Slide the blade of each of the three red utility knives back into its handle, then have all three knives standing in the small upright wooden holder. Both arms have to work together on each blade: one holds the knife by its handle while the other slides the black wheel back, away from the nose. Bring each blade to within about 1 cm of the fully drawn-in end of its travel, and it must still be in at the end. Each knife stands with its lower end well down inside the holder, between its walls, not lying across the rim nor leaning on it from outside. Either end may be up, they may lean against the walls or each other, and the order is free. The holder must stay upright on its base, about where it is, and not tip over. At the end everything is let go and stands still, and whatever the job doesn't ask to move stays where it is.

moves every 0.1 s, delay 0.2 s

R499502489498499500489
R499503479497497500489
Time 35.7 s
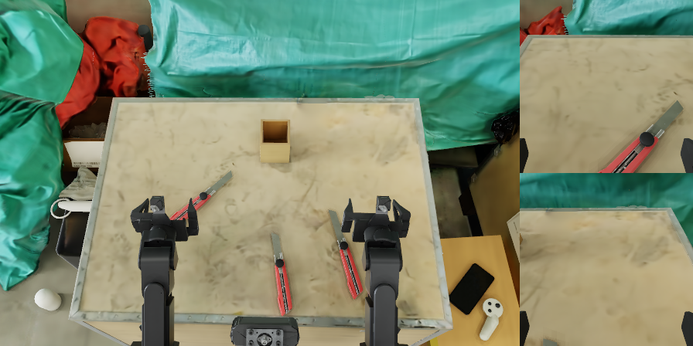C564 R566766365504538592600500496099e575789252 L447766367500537593600501500100e434790257

R498506455494494499483
R499507438491493498489
R500505428491492498483
R499503426492491499489
R500503426491492498485
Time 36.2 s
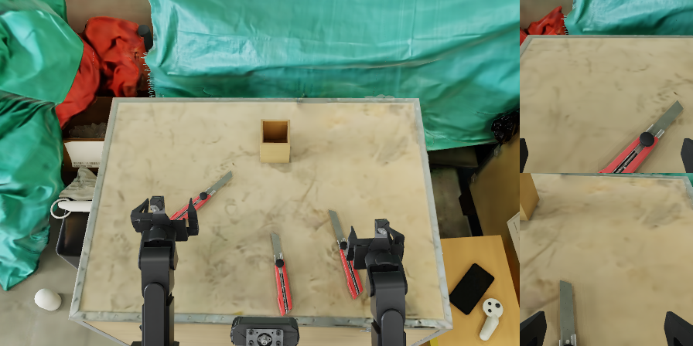C564 R563772343494551586600500507071e579785234 L447766367500537593600501500100e434790257

R499505426490492497491
R497509443493493498495
R498515458494494498500
R498517481496497500500
R501514497e494498493
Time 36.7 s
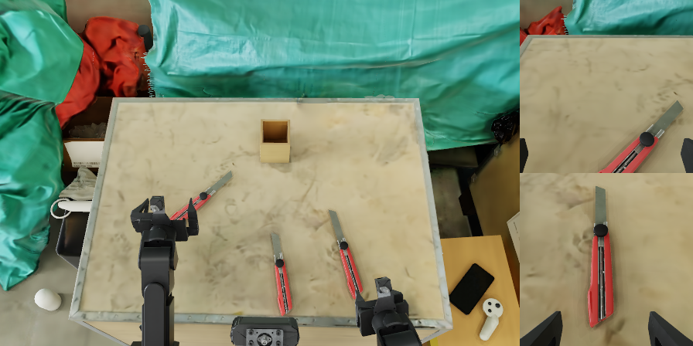C564 R560779311484564575598500521056e586772205 L447766367500537593600501500100e434790257

R501509503
R504507502
R503501502
R503501502
R503501502
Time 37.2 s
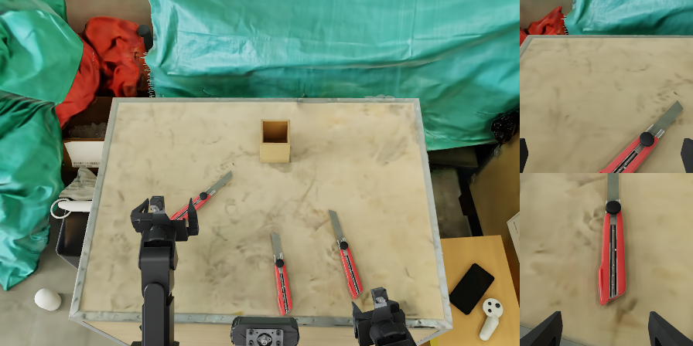C564 R559782310482564574597501523056e586769200 L447766367500537593600501500100e434790257

R503501502
R502500502
hold
hold
hold
hold
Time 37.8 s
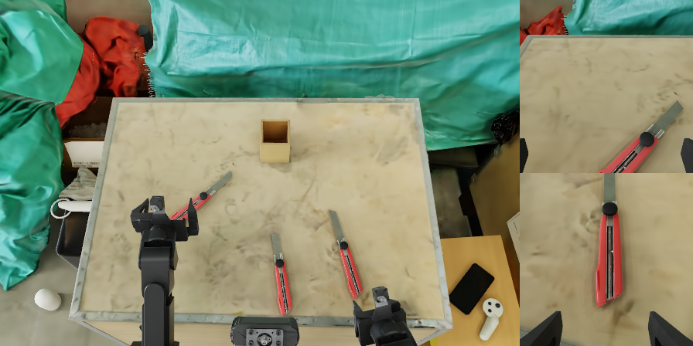C564 R560782310483564575598501522056e585770201 L447766367500537593600501500100e434790257

R500505504
R499510508
R496521517
R493530523
R491535525
R492535522
R494529515
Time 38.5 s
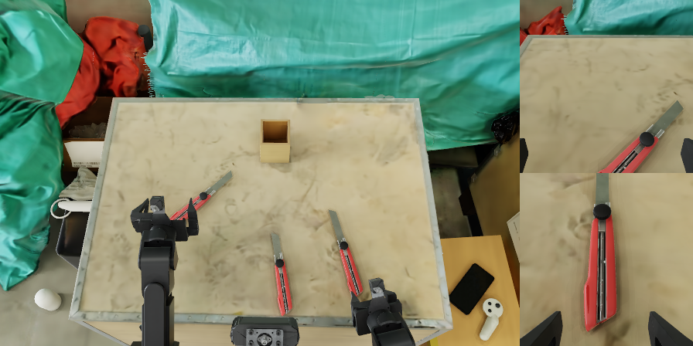C564 R560791320484563576598499521056e583774207 L447766367500537593600501500100e434790257

R495523510
R496515504
R496509501
R496504500
R496502499
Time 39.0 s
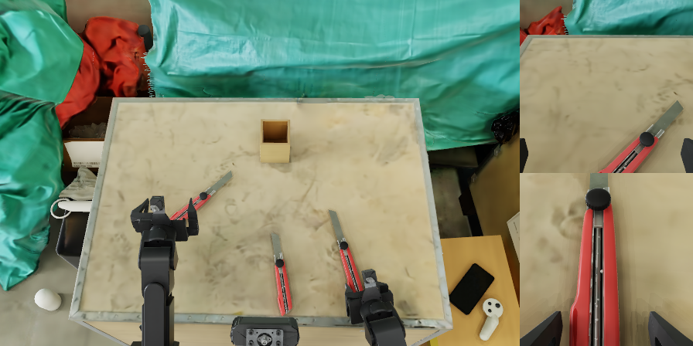C564 R559801325484564575598500521056e581778212 L447766367500537593600501500100e434790257

R496501499
R496500499
R497500499
R497500499
R497500499
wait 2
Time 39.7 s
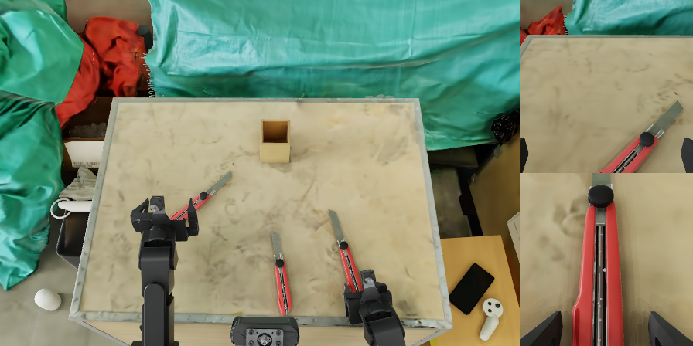C564 R558801325484564575598500521056e581778212 L447766367500537593600501500100e434790257

hold
hold
R500500500500500500460 L504500499500505500488
R500499500500500500460 L507501498499510500488
R500499500500500500460 L509502496499518503481
R500500500500500500470 L512503494499525504488
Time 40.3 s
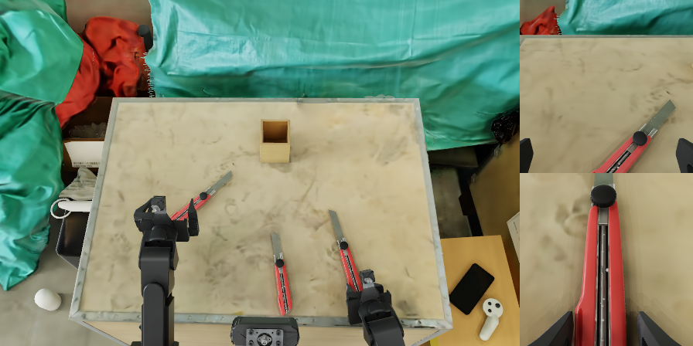C564 R558801325483564575598500522031e581778212 L450766367507537593600499493087e430788257

R500498500500500500470 L511507492498528505481
R500496500500500500470 L513512492496529505488
R499486502500498500490 L513512494496529505481
R497476504500496500490 L517509496497531504488
R490469514502485500490 L516506499498531504481
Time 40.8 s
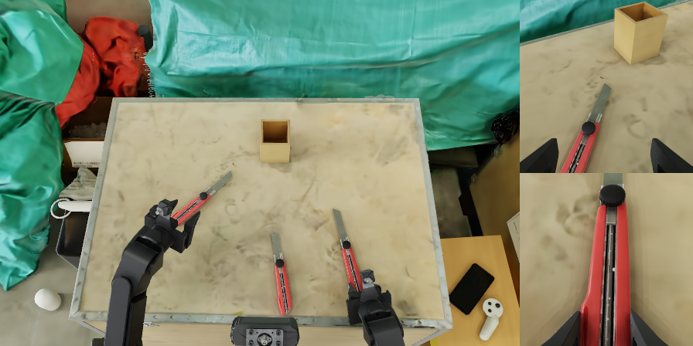C564 R558801324483566573598501522031e584778216 L461767360553540575581502442054e409780260

R483467523504474499490 L514508499497530504488
R480476533505466497490 L515510499497530504481
R475489535503461498490 L515510499497530504488
R477501536500460497490 L516510499496529503486
R480502537499461497490 L515511501496528504493
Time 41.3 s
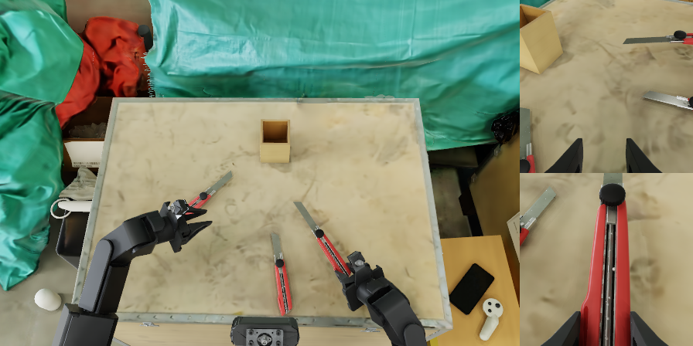C564 R544788333447562558574501567031e599776238 L473768355585543531533503406021e396767278

R480502538499461497490 L520518502496522504500
R480502539498463497490 L524524504497514503500
R482503534498472497490 L534526501498508500500
R483503528498481497490 L541526500497503499500
R483502512497490500490 L532515499
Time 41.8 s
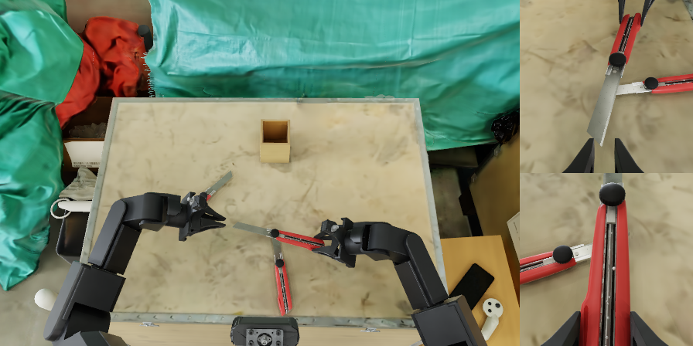C564 R532785349424564511512497599031e610766279 L483776354588548499498502400013e399761295

R488503506497497500490 L521510497
R497501502 L509508497
L505505497
L503505498
L503505498
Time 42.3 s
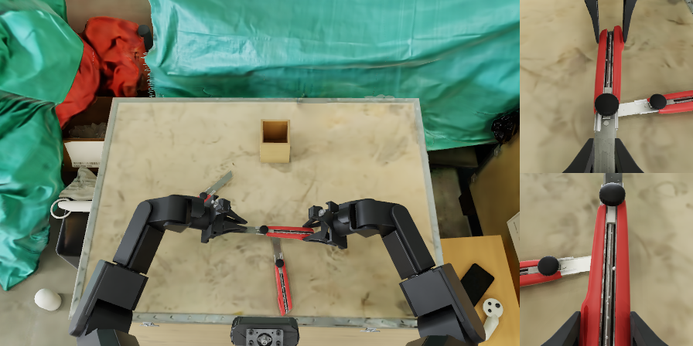C564 R527786352424564502503501600031e606762293 L492779354588547498498501400013e407766298

L503505498
L503504498
L503504498
L502503498
L501502499
hold
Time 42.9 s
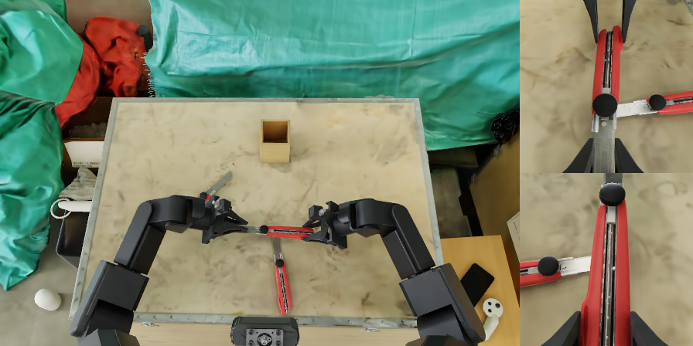C564 R527787352423564501503501600031e606762293 L493780354588547498498500400013e408767298

hold
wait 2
L502501500
L503502500500502500500
L508505500500503500500
L511505503501503501500
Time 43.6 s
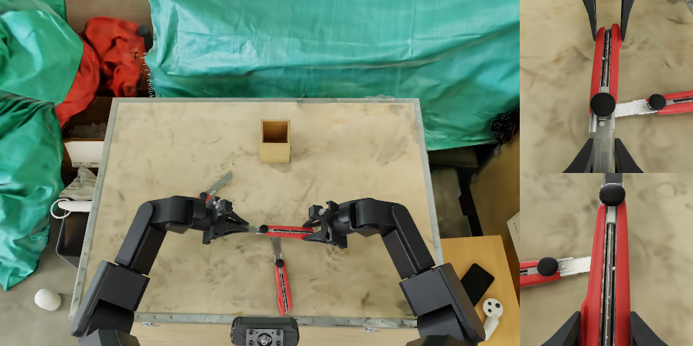C564 R527786352423564501503501600031e606762293 L493781354588547497497500400013e409767298

L517502503
L521498504
L525496503e512500512
L528495502e514500512
R499499499 L531495500502502500500
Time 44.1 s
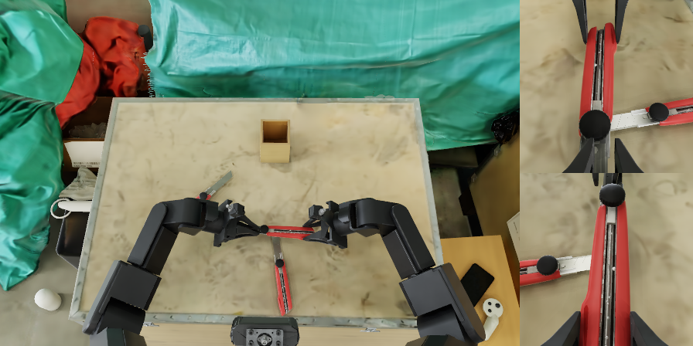C564 R527787352424565501503501600031e607762293 L502785353588547495495498400013e415770299

R498498499 L538494499502502499500
R494496498 L547492496501503497500
R488494496502498503490 L553489493501505496500
R483493493502496504490 L555486490501506495500
R490495495502497502490 L538491495502503498500
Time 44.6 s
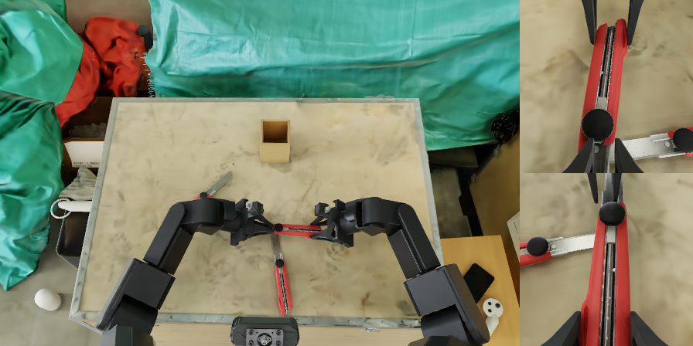C564 R530788353425566503505502600031e608761292 L515787354587549496497498400013e422772302

L515498501
L509498502
R500498499 L508497501
R498498498 L507497500
R497498498 L506497500
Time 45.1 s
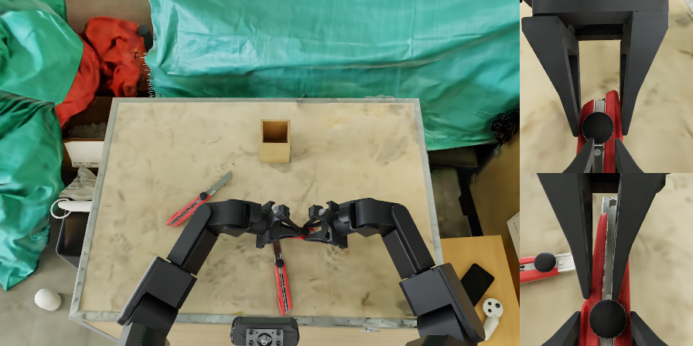C564 R528788353424565502503501600031e606762293 L525785352588547495494500400013e430774304

R497498498 L506497501
R497498499 L505497501
R497498499 L505497500
R497498498 L505498500
R497498498 L505497500
R497498498 L505497500
R497498499 L505497500
R497498499 L505497501
R497498498 L505497501
R497498498 L505497500
R497498499 L505493500
R497498499 L505488500
R497498499 L503483500
R498499499 L501478500
L487474501503502499500
R499502500 L472473501504502499500
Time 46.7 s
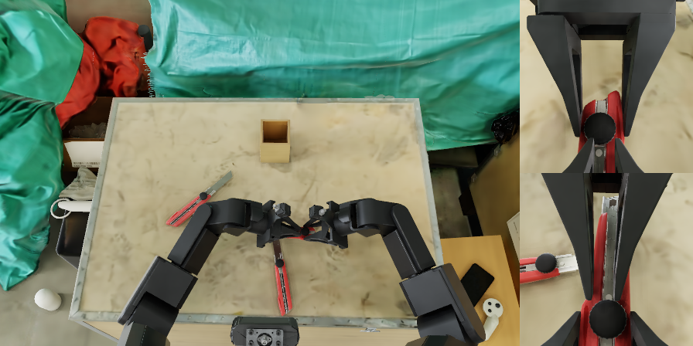C564 R527786353423564502503500600031e606762293 L525783352587548494495496400013e428773304

R503498504502497494490 L449476505504499502505
R508493507506493490490 L430479509503496503505
R506474516514485485490 L422483511504489505513
R507463521519481480490 L422485511503482505511
R506456524523478477490 L423490503501477505516
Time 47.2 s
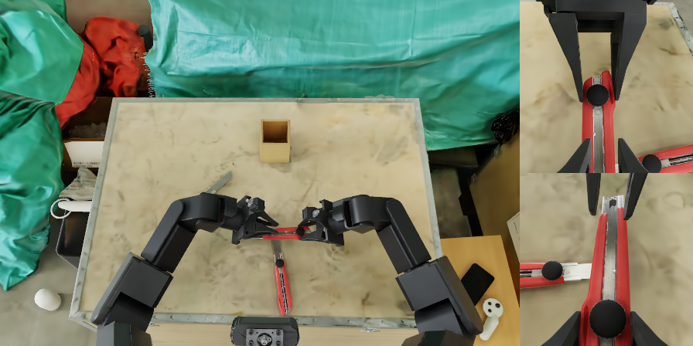C564 R525782353430571497488492599031e605755301 L503775354587549498499497400022e413768299

R507456522523476476490 L423499499499474506511
R506458521522476476490e493423546 L423496499500474507516
R504457523522477476490e488421540 L423494501501474508511
R505460527524477475490 L424493501502474508514
R502463527523476477490 L425495500501474507509
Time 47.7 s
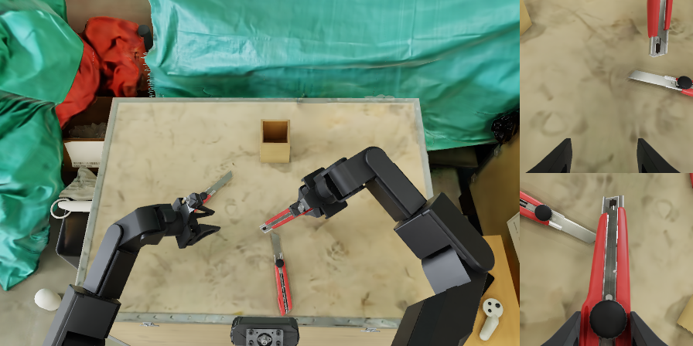C564 R526759362464593505438472573031e602723323 L467775357574558533544495410047e393764279

R502469529522476477490 L441500502500479506505
R503469531525475476490 L456505505501484506500
R496480528523473477490e467419501 L479506507502491503500
R498490525520474475490e462422496 L491508505501496501500
R511491535519482477490 L496504505
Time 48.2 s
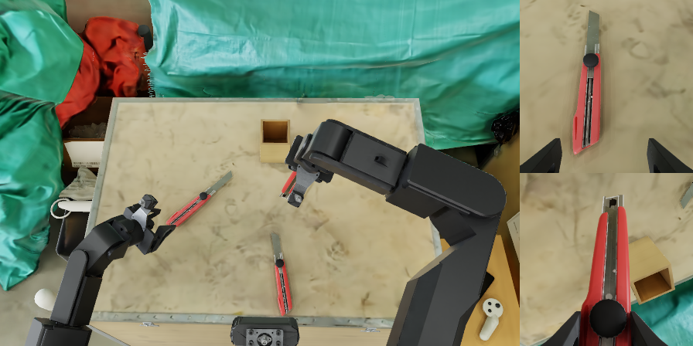C564 R522745377490594534405480525031e590685332 L442779359554565554571500430056e386761264

R507490538515487485490 L498501503
R509496537509495491490 L498497502
R510500536504501496490 L498497502
R510496534504504499490 L498496502
R511496528503505500490 L498497502
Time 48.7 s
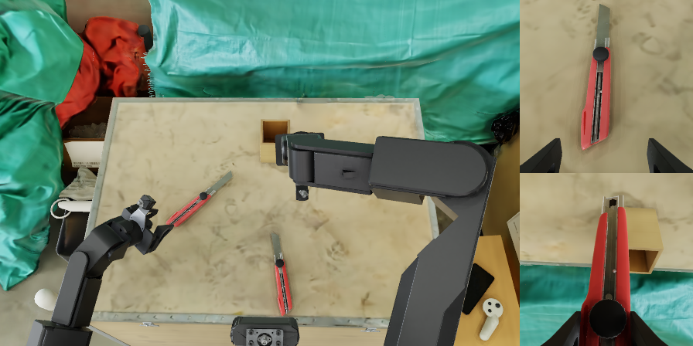C564 R522744390501586550400504497031e576666332 L442781360553565555572500431056e386762264

R508495519503503500490 L499497501
R508495513503503500490 L498497501
R508496510503503500490 L499497501
R507496510502503500490 L499497501
R507495510502503501490 L499497501
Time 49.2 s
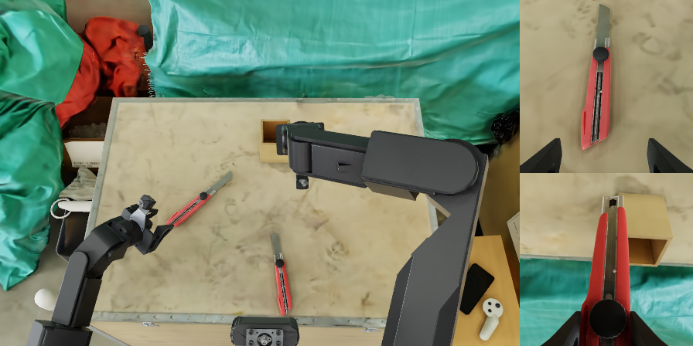C564 R523744394503586551400504499031e574666333 L442781360553565555572500431056e386762264

R507495510503503501490 L499498501
R506497508
R505498505
R504498504
R503499502
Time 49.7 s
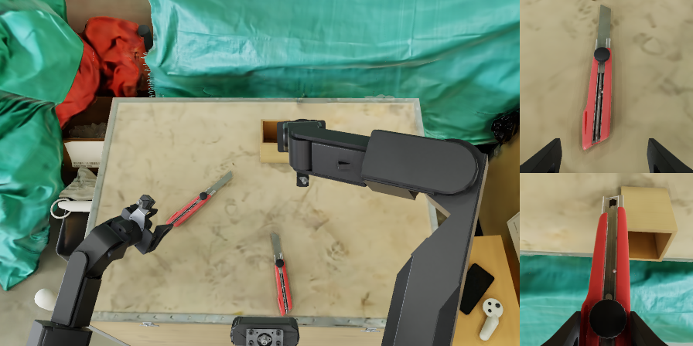C564 R524743396504585552400504500031e574666333 L441781361553564555573500431056e386762264

R502499501
hold
hold
hold
hold
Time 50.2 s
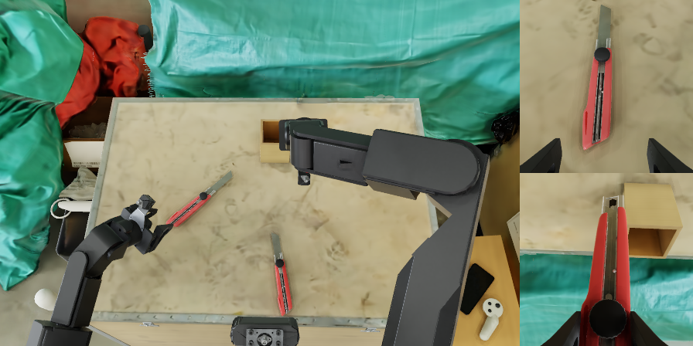C564 R525743397504585553400504501031e574666333 L441781361553564555573500431056e386762264

R497500505499499500490 L501505502
R494500511 L503510505500501500500
R488500524499501499490 L505525511499502500500
R479502531497500498490 L510535517
R474500539498500499490 L513541516497502499500
R478502541498501499490e458519510 L513540514497503499500
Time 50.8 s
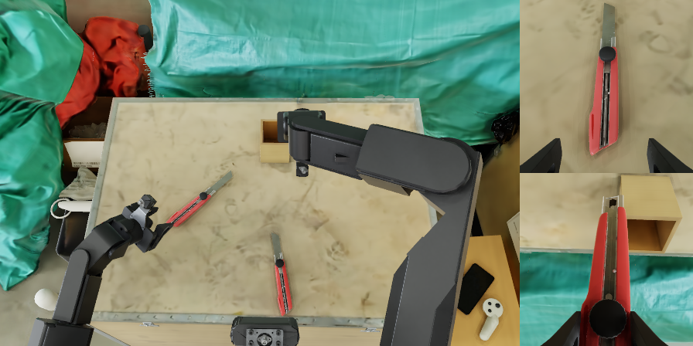C564 R521742404503587550400504500031e567667335 L442787365553564556571503430056e388763266

R483503541498502499490e460525510 L509532511
R480505538497503501490 L507525508
R482506529 L507516503
R487509521 L507511501
R495521509e489526505 L506506501
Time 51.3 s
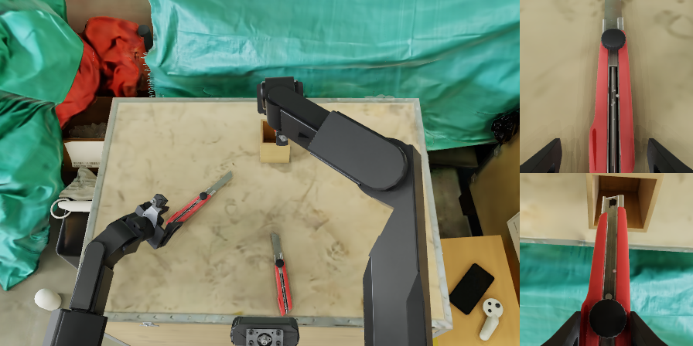C564 R511743422503589546400504499031e550676339 L445799369554564554570501429056e392767271

R497528502e497528506 L506504501
R488535495496500503490 L506504501
R489534498 L506504500
R490531503 L506504500
R489532502 L506504500
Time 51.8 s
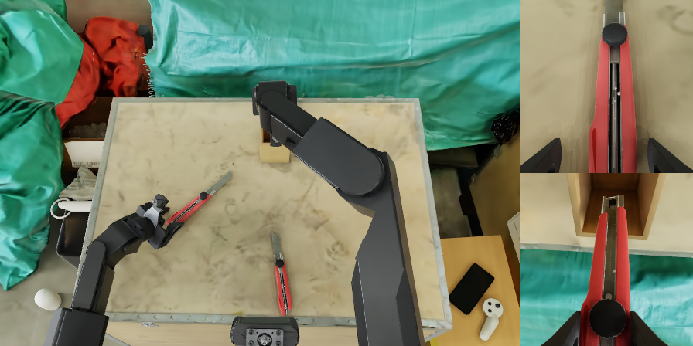C564 R511756425505589546400505501031e543687341 L444800369554564554570501429056e393767271

R492528502 L505502500
R494523503 L502501500
R497514504e493517500
R497509503e496513500
R493507498498501503490
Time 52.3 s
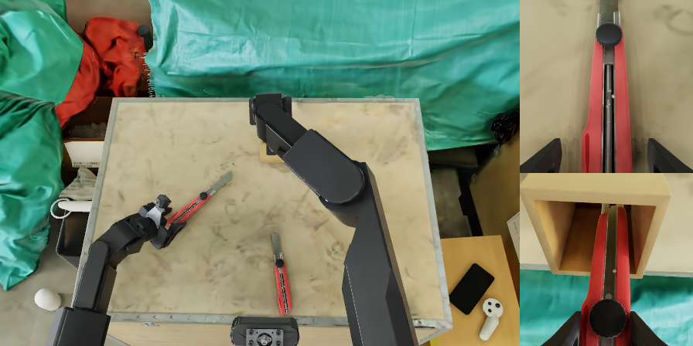C564 R509768427507588547400508500031e539696341 L446800369555565553570500428056e393767272

R493502497
R492499497
R491500497
R491501497
R491500497
R493499498500499500528
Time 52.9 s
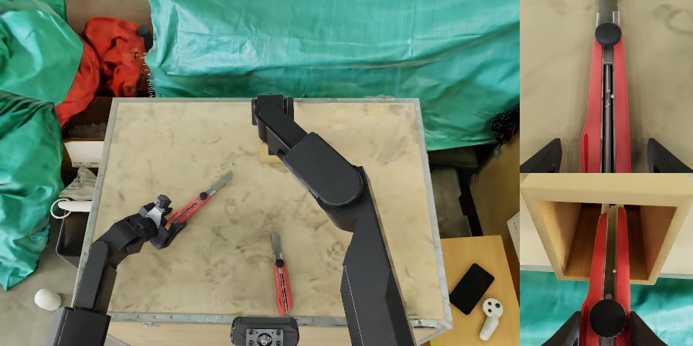C564 R509770427506589546400506502031e538699341 L446801369555565553570500428056e394767272

R497500499500499500528
R499501499500499500525
R499501499500500500506
hold
hold
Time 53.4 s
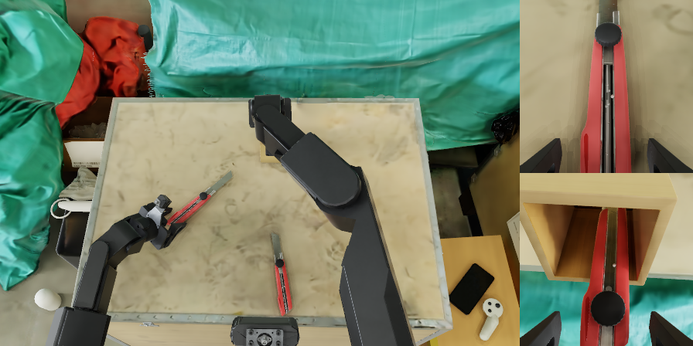C564 R508769427505589546400505501057e538698341 L446801369555565553570500428056e394767272

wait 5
R499494497 L500501500
R499488494 L500502500
R497477487 L500503500500500500460
R501463485 L500503500500500500460
R503463477497502504500 L500502500500500500460
R504472468493506508500 L500501499500500500470
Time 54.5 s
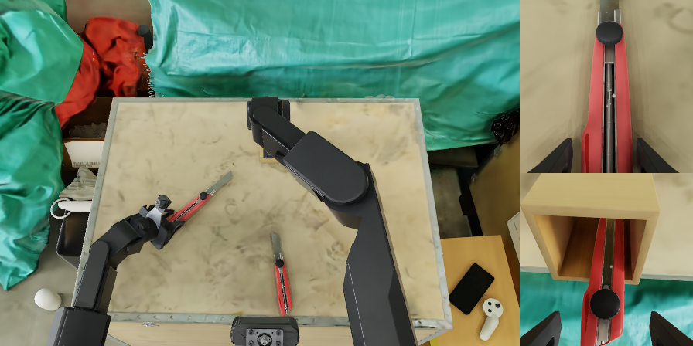C564 R508763423507589545400506503057e544694341 L446801369555564553570500428031e394768272

R511488457486514515500 L500501499500500500470
R518498450481521520500 L500501499500500500470
R523502450480525522500 L500497499
R522507448478526524500 L500494499
R518514449477525526487 L507482499500505500490
